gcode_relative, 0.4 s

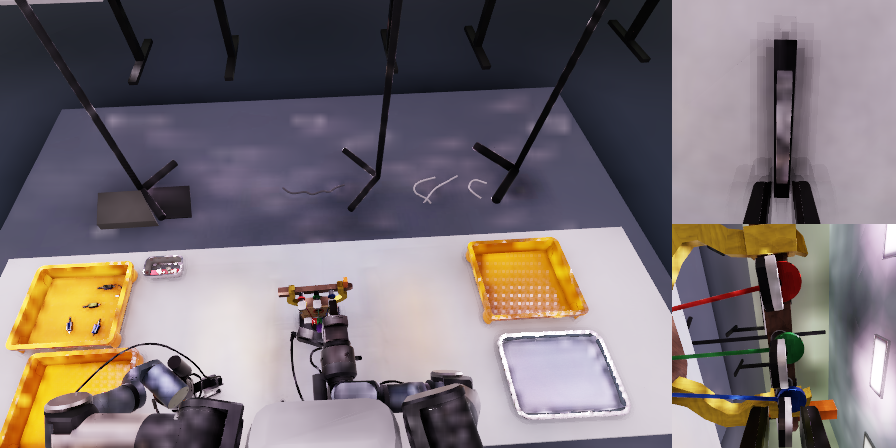R 347 -27 288, 100 5 1, -1 -8 100, 17. L 171 416 15, 0 1 -100, -92 -39 0, 9. Camera -98 -22 1317, 57 -2 -82, -5 -100 -1

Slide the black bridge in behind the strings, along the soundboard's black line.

T1 G91 G1 X-23.4 Y-21.0 Z-0.1 A0.0 B0.0 C0.0 S16.8
T2 G91 G1 X2.2 Y-7.1 Z33.5 A1.9 B-7.6 C-1.6 S0.0
